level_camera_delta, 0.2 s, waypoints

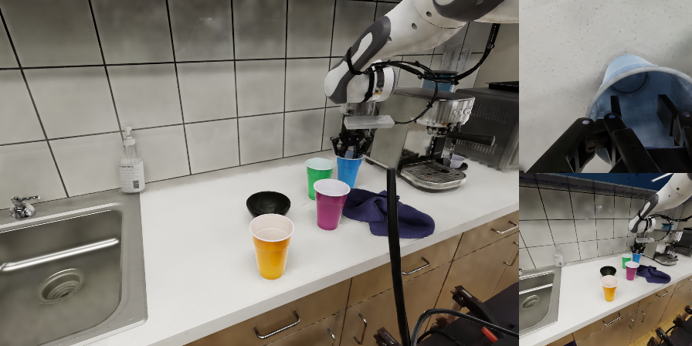R 297 363 839, 0 100 0, -100 0 -9, 40. Camera 451, 0 43 90, 100 1 0

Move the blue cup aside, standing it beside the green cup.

R503491499500501499501
